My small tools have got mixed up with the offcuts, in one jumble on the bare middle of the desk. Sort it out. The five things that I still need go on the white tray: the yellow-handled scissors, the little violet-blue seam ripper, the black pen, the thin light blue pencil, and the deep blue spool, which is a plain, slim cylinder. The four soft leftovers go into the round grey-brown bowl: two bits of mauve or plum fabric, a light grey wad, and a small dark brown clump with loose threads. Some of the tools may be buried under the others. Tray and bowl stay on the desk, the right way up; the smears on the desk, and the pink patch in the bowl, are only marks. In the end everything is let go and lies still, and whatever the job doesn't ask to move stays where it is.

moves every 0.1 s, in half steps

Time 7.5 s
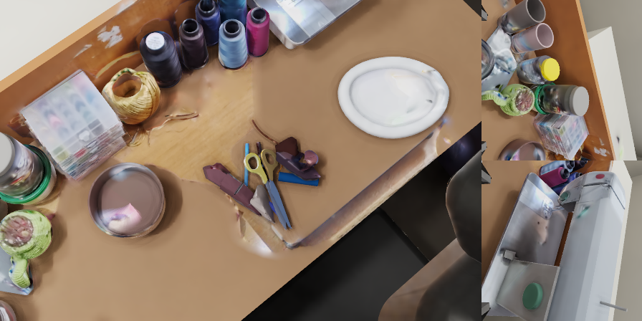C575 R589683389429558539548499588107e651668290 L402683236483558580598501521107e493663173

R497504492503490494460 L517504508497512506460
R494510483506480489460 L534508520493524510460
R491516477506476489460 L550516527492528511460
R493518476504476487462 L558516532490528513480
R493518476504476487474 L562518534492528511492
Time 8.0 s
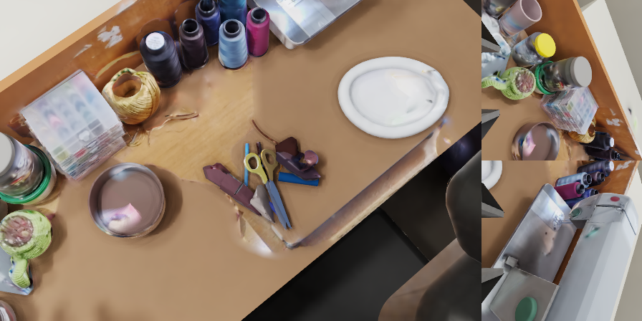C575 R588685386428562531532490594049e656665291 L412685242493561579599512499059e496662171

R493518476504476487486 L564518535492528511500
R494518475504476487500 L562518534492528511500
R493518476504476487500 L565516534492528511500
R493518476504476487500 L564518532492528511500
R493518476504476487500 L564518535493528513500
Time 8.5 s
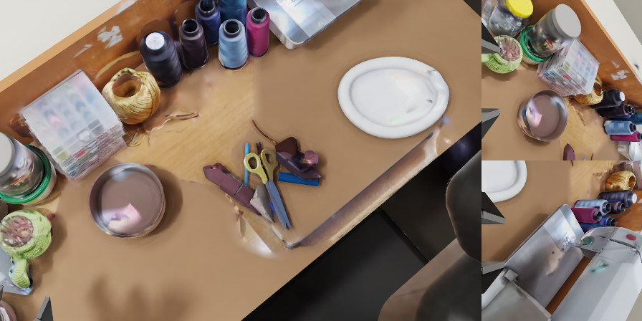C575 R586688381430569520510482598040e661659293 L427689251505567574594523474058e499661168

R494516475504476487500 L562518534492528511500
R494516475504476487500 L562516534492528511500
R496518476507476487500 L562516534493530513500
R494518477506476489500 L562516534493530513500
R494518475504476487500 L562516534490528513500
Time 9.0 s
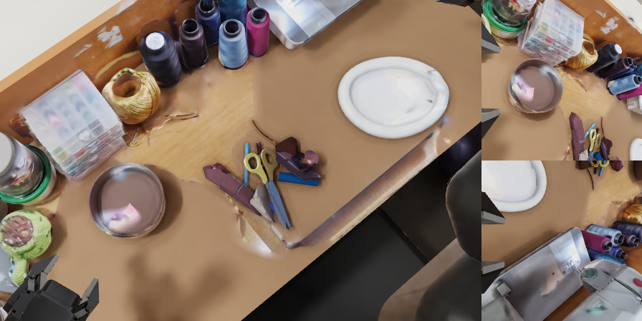C575 R584691376434574512489476596040e665655296 L441692259514572568582530452058e499660167

R494516475506476486500 L562516534490528513500
R494516475504476487500 L564516535492530511500
R494516475504476487500 L562516534492530511500
R496516476504476487500 L562516534493528513500
R496516476504476487500 L561516535493528513500
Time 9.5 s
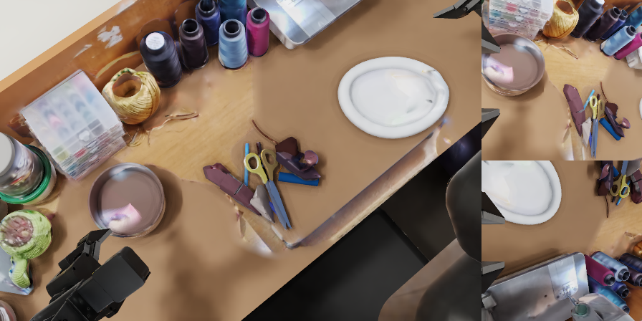C575 R582695371442581503464472589040e668650302 L458697268521580556562534429058e494657167

R494518477506476486500 L562516537493530513500
R496516476506476486500 L561516535493530513500
R496516476504476487500 L561518535493530513500
R494516475504476487500 L561518535493530513500
R496516476506476486500 L561518535492528511500
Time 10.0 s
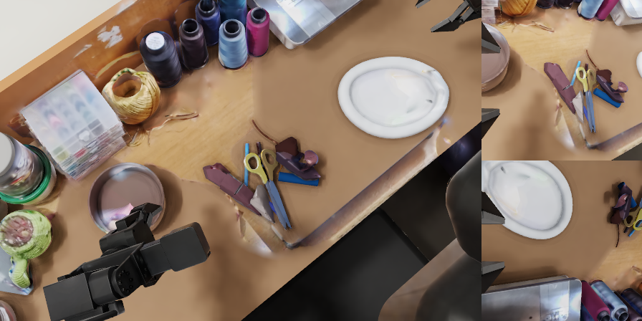C575 R581698366452588497444472578040e670645308 L473702277524587544537534414058e486657171

R496514476506476486500 L560520534492528511500
R494514475504476487500 L560520534494530511500
R494514475504476487500 L560520534493530513500
R494514477506476486500 L560520534493528513500
R494512477506476486500 L561518538494528511500
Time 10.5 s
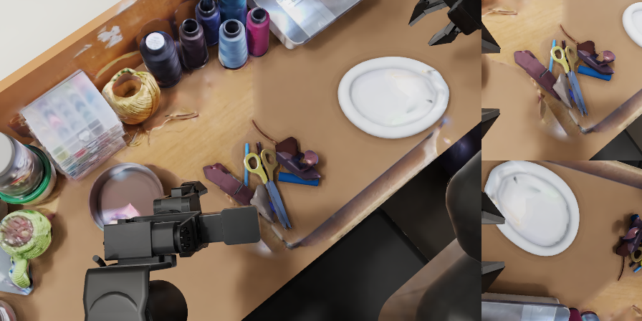C575 R579701361462592494427475564040e670640315 L486708284523592533513530406058e481660181

R493512476506476486500 L560520537493530510500
R494512477506476489500 L558522535492528511500
R494512477506474489500 L558524535493528513500
R494514477506476486500 L560522537494530511500
R494512477506476486500 L558522535493528513500
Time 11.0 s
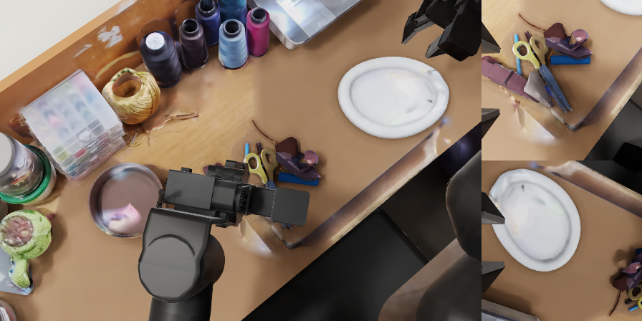C575 R577705356476597493412481543040e667635324 L502714293518596519482523404058e482669198

R494512477507476487500 L557524534493528513500
R496512479507476487500 L558524535493528510500e493508572
R494512477506476486500 L555524535492528511500e492504576
R494510480506476486500 L554524534492528514500
R494508480506476489500 L554524531493528513500
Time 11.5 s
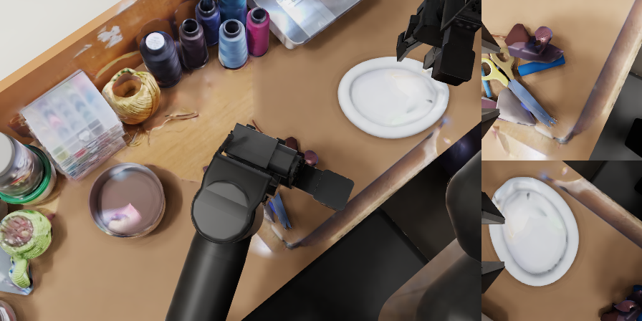C575 R576708351489599496403490523040e663633331 L516721301511599509457512411058e483672216

R496506487503486494500 L534514520496518507500
R494506489503488494500 L526512517496514507500e492492542
R497506489503486492500 L526514517496514507500e490490547
R496506487501488493500 L528512520496514507500
R499504493503492494500 L523510514497512506500
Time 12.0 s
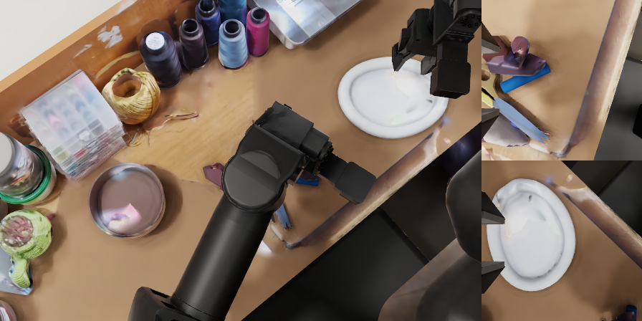C575 R575709348495600498401495511040e660636333 L524724306506600504445506417058e484671227

R500504494 L513506507499508504500
R499504493500494497500 L509506506499508504500e487488524
R499504493501492496500 L511506508497508503500e485484530
R500504494501492496500 L506504508497508506500
R500504494501494496500 L507504507499508504500
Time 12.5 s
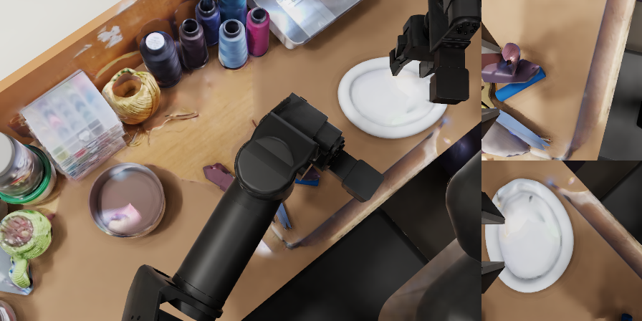C575 R574710347497600499400497506040e659638333 L527725307503600502439503421058e483669233

R501504496501494496500 L509504506499508504500
R500502494501494496500 L509504506497506503500e490486527
R500502494501494496500 L510504507497506503500e486482528
R500502494 L503502506499506504500
hold
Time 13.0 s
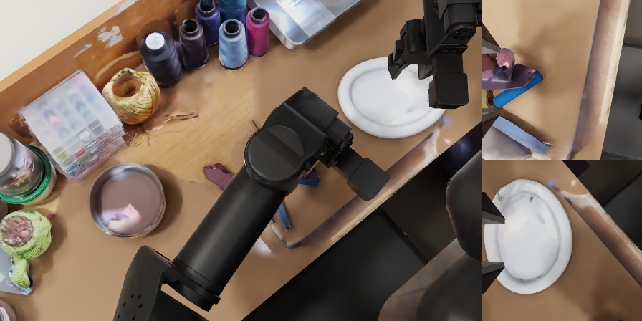C575 R574710346499600500400499502040e658640333 L528726308501600500435500424058e482667238

hold
hold
hold
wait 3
L501504501500498500495
L504510501500498500495
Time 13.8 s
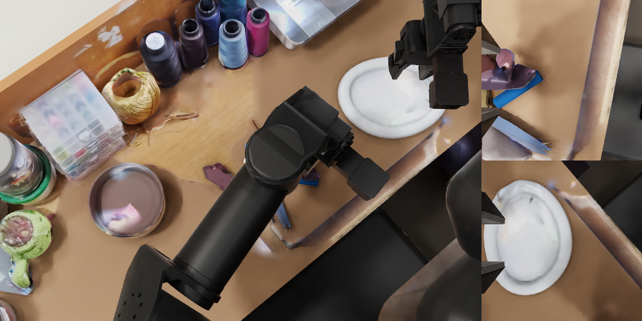C575 R574710346500600500400500501040e658640333 L529726309500600500435500424056e482667238

L506512500500496500500
L504508499e490490507
L504508499e487488510
L499508501500498503500
L503512500
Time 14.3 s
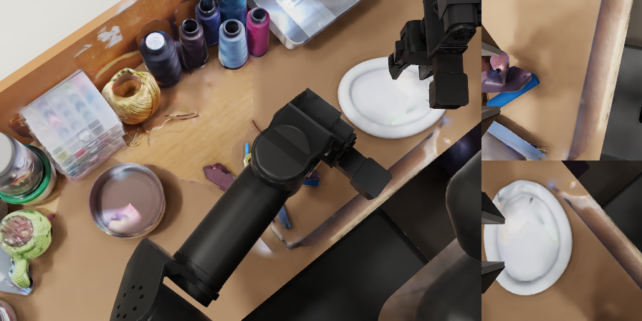C575 R574710346500600500400500501040e658640333 L530729309500600500437500423053e481666239

L504512501500496500500
L504512499e494494506
L504514499500496500500e493492507
L499512501
L500512500500496500500
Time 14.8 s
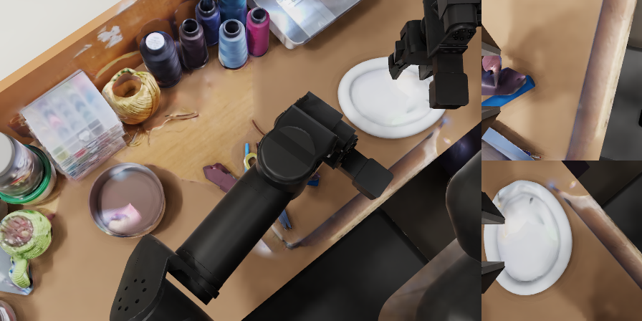C575 R574710346500600500400500501040e658640333 L531732309500600500439500421053e481666241

L501512501
L503512500
L503512497
L503514497e494494506
L503514497e494492509
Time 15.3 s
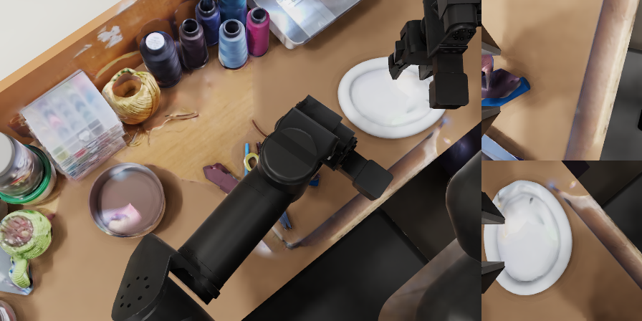C575 R574710346500600500400500501040e658640333 L531735309501600500440500420053e481666241

L497512500
L499512501
L500508500
L500508500
L500510500
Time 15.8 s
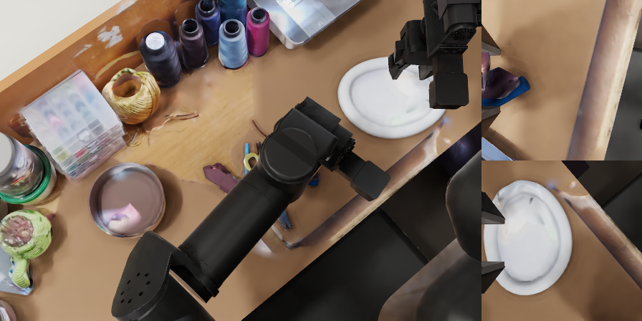C575 R574710346500600500400500501040e658640333 L531737309500600500440500420053e481665242

L501512499
L501508499
L503504497
hold
Le496494504
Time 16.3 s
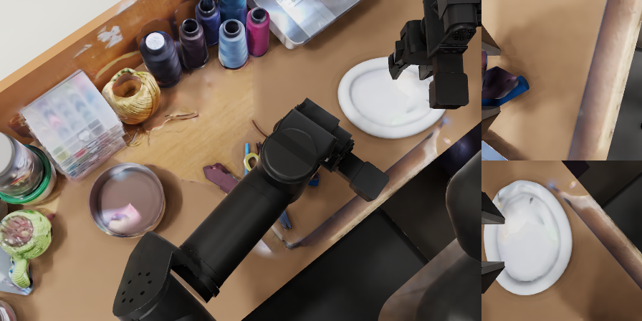C575 R574710346500600500400500501040e658640333 L531738309500600500440500420053e481665242

Le496494504
hold
hold
hold
L500500500500498500460
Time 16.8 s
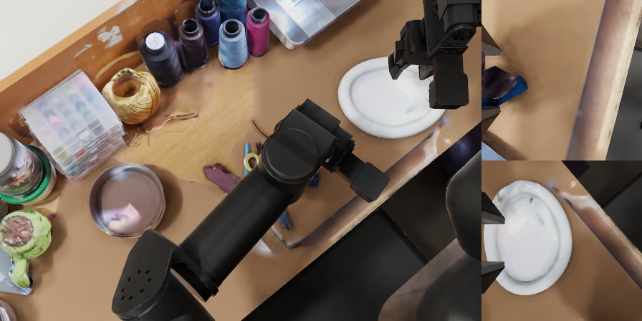C575 R574710346500600500400500501040e658640333 L531738309500600500440500420047e481665242

L500500500500498500460
L501502499500500500460
L501504496500500500476
L500506494497500500482
L499506493497500500483
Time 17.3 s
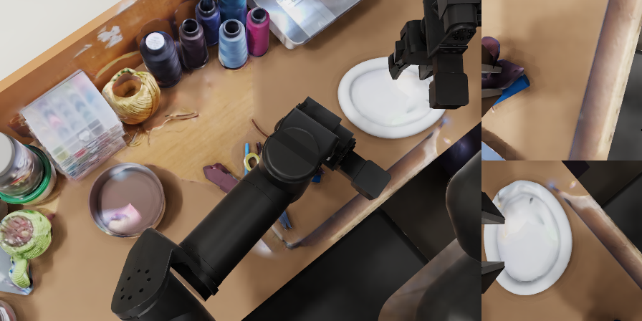C575 R574710346500600500400500501040e658640333 L531737310500600501440501420017e481665243

L499506493497500500484
L499506493499500501484
L499506493
L499506493
L499494493
L499484493
L496466496497500500488
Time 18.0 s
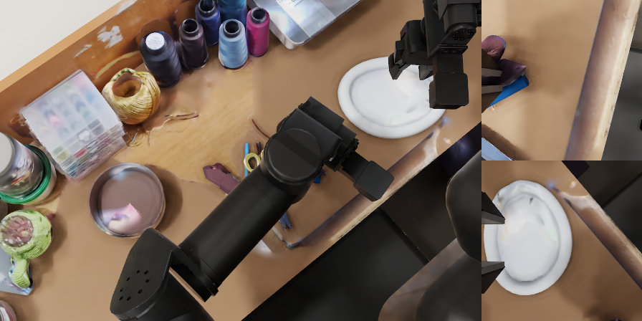C575 R574710346500600500400500501040e658640333 L532736309500600501440500420010e481665242

L496454499499500499491
L497444506503498500493
L497442503501498501493
L497448503500500500494e477474514
L496456504e475470517
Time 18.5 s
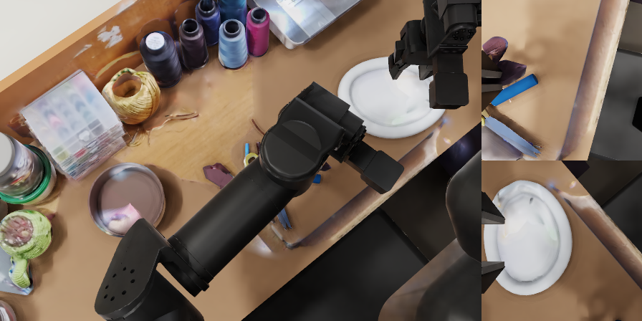C575 R574710346500600500400500501040e658640333 L532722309501600500441500420007e477661244

L494476503
L497494500
hold
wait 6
R489504492500486500493 L482496496
R479508482500472500493 L466490492500504500494
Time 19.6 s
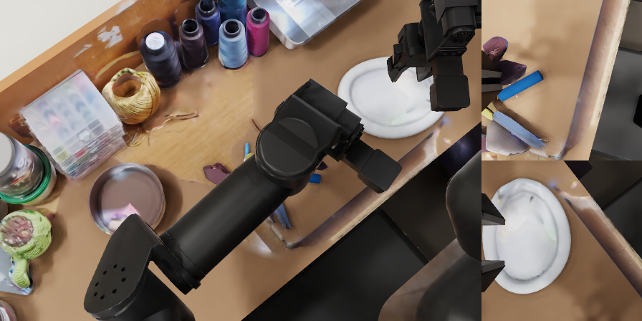C575 R573711344500600500400500494036e656642333 L529720308500600499440499420007e474658243

R467510473500470500495 L449484492
R462512470500470500500 L441482492503504500494
R459512468500468500500 L436482490e453458476
R460512469500468500500e459524516 L436480490501502499494e455456478
R459512468501470501500e458518517 L433482490501504501494
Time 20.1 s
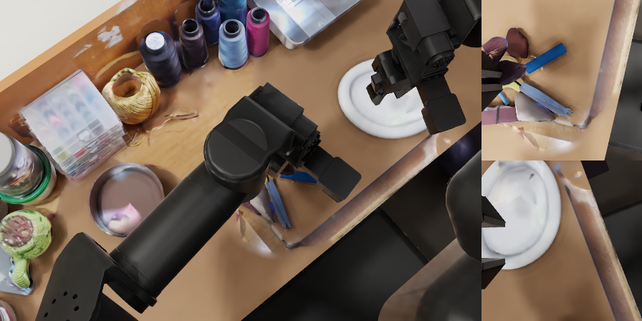C575 R564714336500600500406500466034e646650335 L514716305501600499437500422007e463650237

R457512469501470501500 L435484489501504501494
R459512465499468501500 L436484490
R459512468500468500500 L436486490501504501494
R460514469500468500500 L435490489
R459514468500468500500e448508519 L432492489500502500494
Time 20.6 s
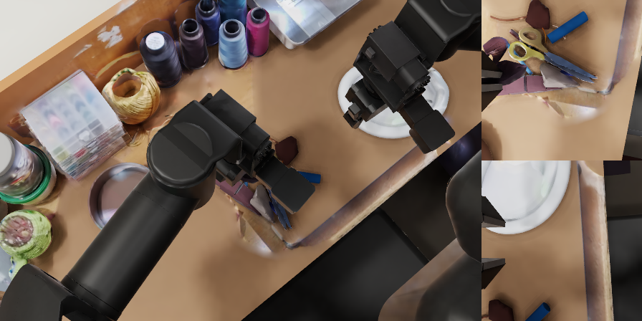C575 R554718327500600500420500440034e634657336 L498713301500600499434500425007e457643229

R460512469500470500500e446504523 L431494490500502500494
R459510468499468501500 L431494490501502501494
R456512465499468501500 L432496489501502501494
R457514466499468501500 L432496489501502501494
R459514468500468500500e439498513 L432498489500502500494
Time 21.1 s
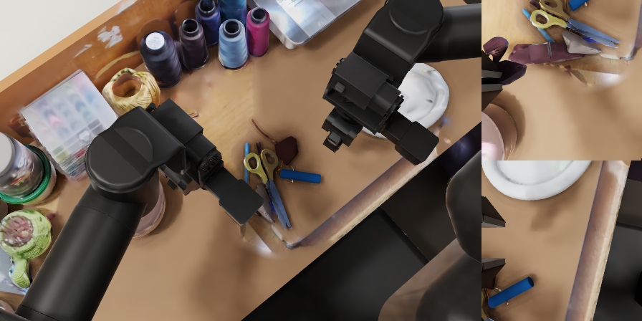C575 R544722319500600500441500419034e619659339 L481713297500600500432500427007e453638223

R460512469500470500500e438494517 L432498489500502500494
R457512466500468503500 L432498489501502501494
R460512466499470501500 L436496490501502501494
R474506475497482500500 L458498494
R477506480499486501500 L465498496500502500494
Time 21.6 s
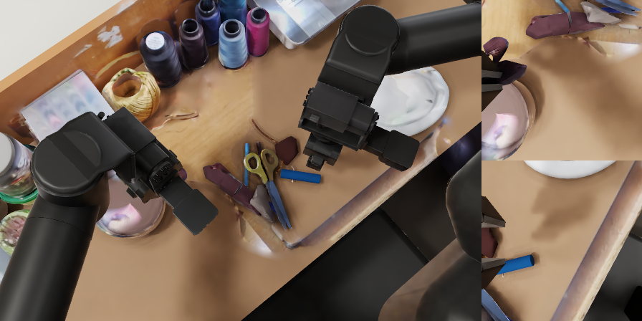C575 R536724313500600501460501408034e606659340 L468713295500600500431500428007e451634220

R479508479499484501500e465486510 L466498494
R479506476496484501500e463484511 L463498494
R483504489499486501500 L470498496
R490502490497492500500 L482498499
R491502489497494500500 L486500500501502501494
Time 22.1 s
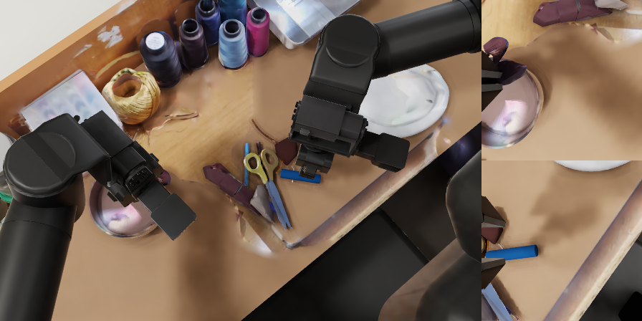C575 R532725309500600501472501404034e599658341 L461712293500600499430500429006e450632219

R491504489497490500500 L487500499
R490504487497490500500 L484498499
R490502490499492501500 L486498500
R491502489499492501500e484488507 L487498499
R494502489497492500500e483488506 L487498499
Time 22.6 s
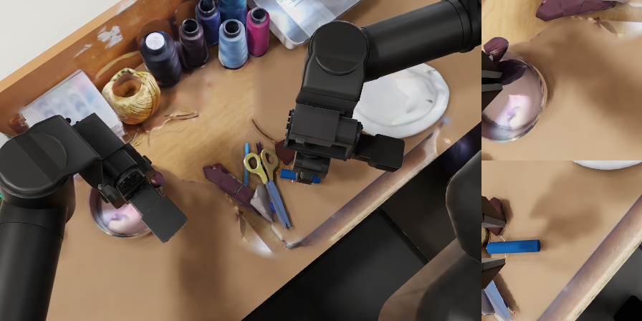C575 R530726307500600501480501402034e595656341 L458713292500600500429500430006e450632219

R493502493499492499500 L487498499500502500494e503508500
R494502492 L492498500e503508500
R496500493
R500500494 L503502503
R500500494
R500500494
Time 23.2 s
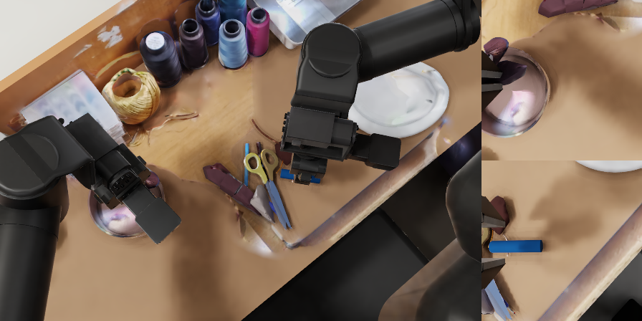C575 R529726307500600501483502401034e592656341 L456712292500600500429500430006e450632219

R500500494
hold
hold
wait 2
R501504499 L499504499
R501508499 L499506499
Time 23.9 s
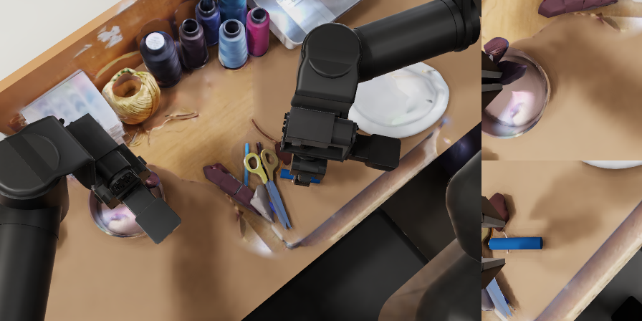C575 R529727306500600500483500401034e593656341 L456713292500600500428500430006e451633219

R503512500 L497508497
R504510499 L499506499
R503508497500498500500 L499506496
R501510499 L499508496
R501510499 L497512494
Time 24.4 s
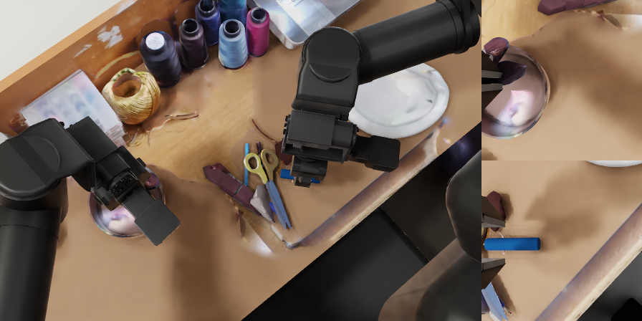C575 R529729306500600500484500401034e593656341 L455714292500600500428500430006e451633219

R503510497 L497510494
R503508497 L497510494
R503508497 L497512494
R501508499 L499514493
R501510499 L500512494
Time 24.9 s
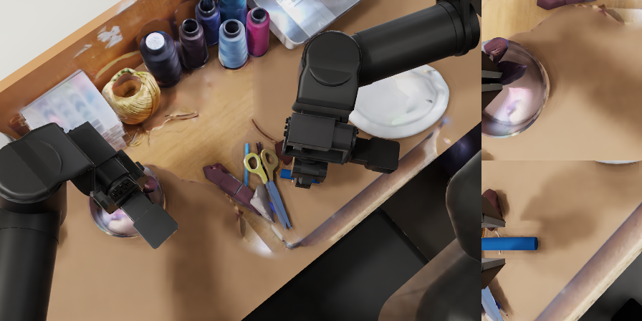C575 R529731306500600500484500401034e593657340 L455717291500600500429500430006e451634219

R501508499500498500500 L499510496
R503508497 L499512496
R500508497 L500514494
R500508497 L500514494
R501508499 L499512496
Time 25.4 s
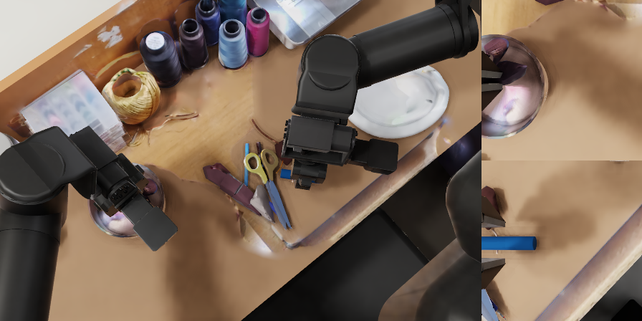C575 R529732306500600500485500401034e593658340 L454719291500600500429500430006e451634219

R503508497 L499512496
R503506497 L501510496
R501506499 L501510496
R500508500 L500512497
R501508499500498500500 L500514497
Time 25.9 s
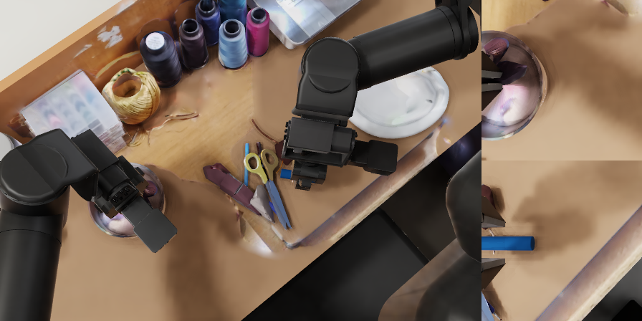C575 R530734306500600500485500401034e593658339 L454722290500600500429500430006e452635219

R503508497 L500514497
R501508499 L500512497
R501506499 L501508496
R501506499 L501510496
R501508499 L500512497
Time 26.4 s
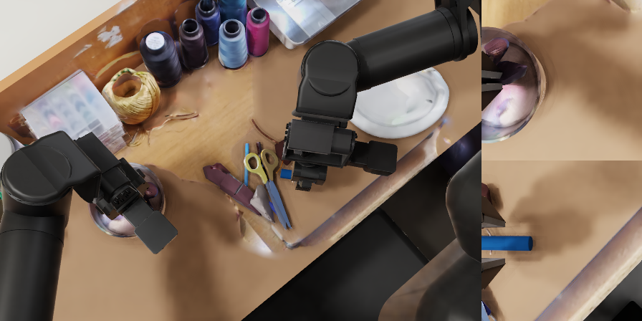C575 R530735306500600500486500401034e593658339 L454724290500600500428500430006e452636220

R501510499 L500514497
R500510497 L500514497
R500508497 L501510496
R501508499 L501508496
R501510499 L501510499
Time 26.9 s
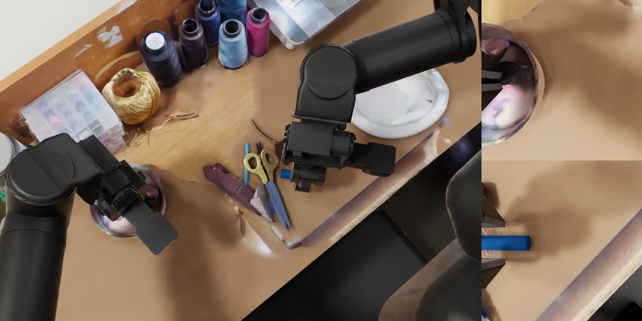C575 R530737306500600500486500401034e593659338 L454726290500600500428500430006e452637220

R501512499 L501512499
R501508499 L501510499
R500500500 L500500500
R500500500
hold
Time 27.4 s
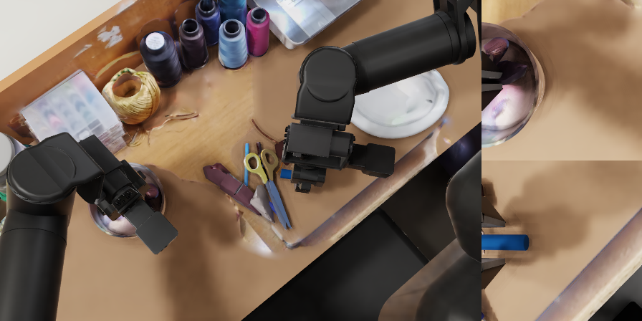C575 R530738306500600500486500401034e592659338 L454727290500600500428500430006e452637221

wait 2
R500504500
R500510500
R501508499
R501508499
R500510497
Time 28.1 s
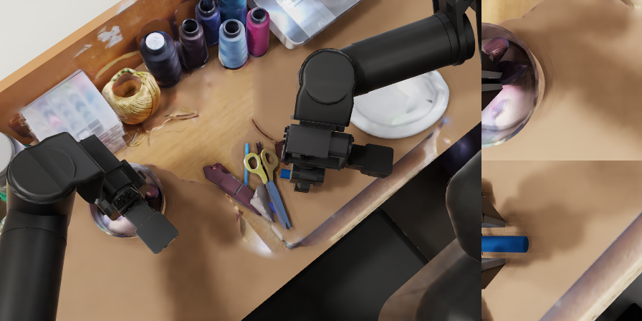C575 R530740306500600501486501401034e592659338 L454727290500600500428500430006e452637221

R501510496
R503510497
R501510499
R501508499
R501508496
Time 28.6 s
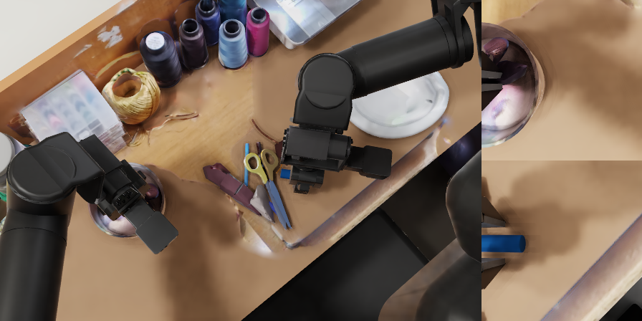C575 R530742306500600501486501401034e592660337 L454727290500600500428500430006e452637221

R503512497
R503510497
R500500500
hold
R501500501
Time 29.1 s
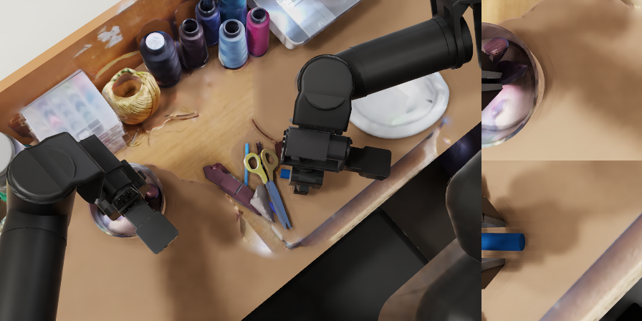C575 R530742306500600500486500401034e592660337 L454727290500600500428500430006e452637221

hold
R501496501500500500467 L500498500500500500523
R503492500500500500467 L500498500500500500523
R504494501501500501479 L499498501501500499517
R501498504503500500483
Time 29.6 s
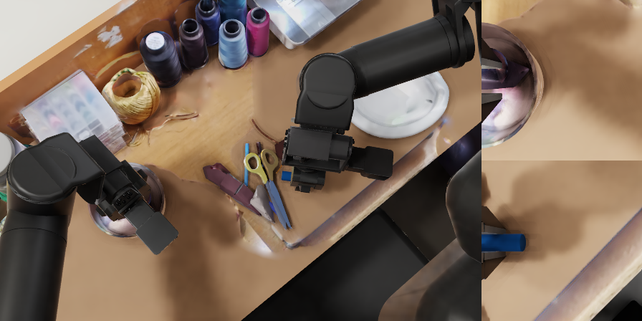C575 R530742305499600499486499401018e592660337 L454727290500600500428500430027e452637221

R500486506503500500483 L499482501
R500474506503500500483 L499466501
R499456507 L521470513501490501534
R497446508 L545480522501480501534
R511450520503496503490 L567496524501476499523
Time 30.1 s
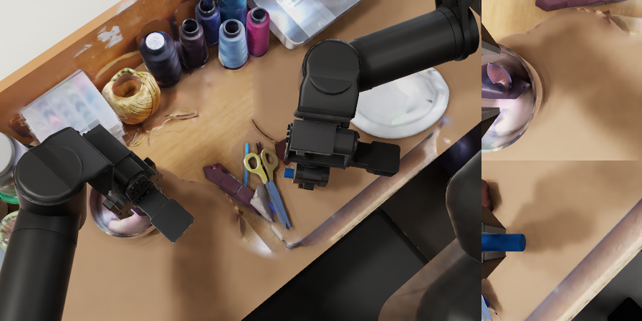C575 R531733305500600499487499401018e594658340 L459722293499600500437499423058e452637219

R530460530504492501490 L568504525501470499506
R544476538503490500490 L572506527501470499500
R545488539503490500490 L574506525501470499500
R548496537501492501490 L574506525503470497500
R548498534499492501490 L572506527503470497500e530548510
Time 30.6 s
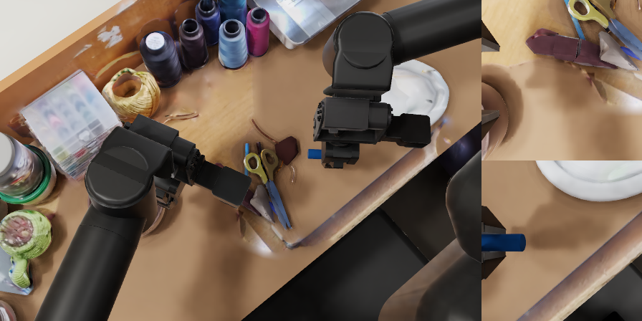C575 R543729314500600500496500400018e604653345 L475723299499600500463499407061e457645220

R551498534500492500490 L572506527501470499500e533552515
R550498535500494500490 L575506527501470496500
R550498532500492500490 L572506527500470497500
R550498532500492500490 L571506528501468499500
R550498530499492501490e545464520 L574506528501470499500
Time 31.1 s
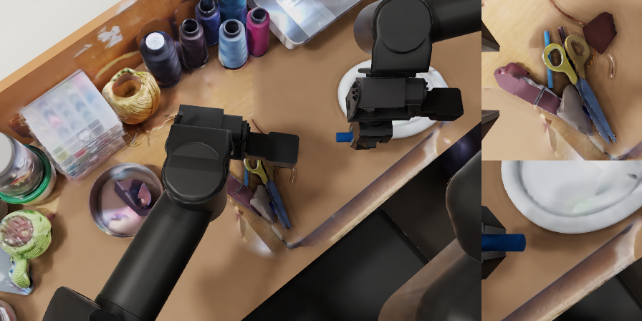C575 R556729322500600500504500400018e616649348 L492725306499600500492500400061e466657227

R551498534500492500490e544458521 L575508524500470497500
R550496538503492500490 L574508525501470499500
R551498534501492501490 L572508524501470499500
R551498531500492500490 L571510522500468497500
R550496530500492500490e541458510 L565510522499470499500
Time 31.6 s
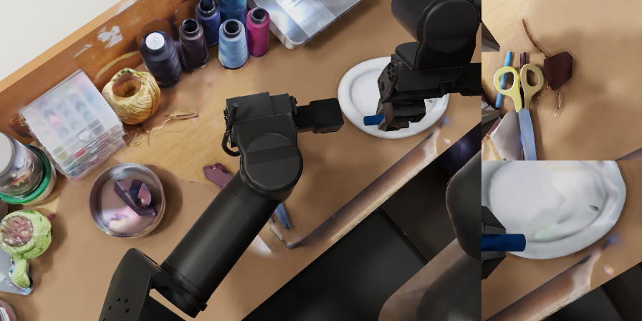C575 R569729331500600500511500401018e628641351 L510726313500600500522500402061e478665237

R528496520e523462514 L542506514500484500500e521500538
R524496518500494500490 L535506513500486500500e513494535
R524498515500494500490 L528500517501484501500
R527498515 L535502515500486500500
R523500511500496500490 L525504511500486500500
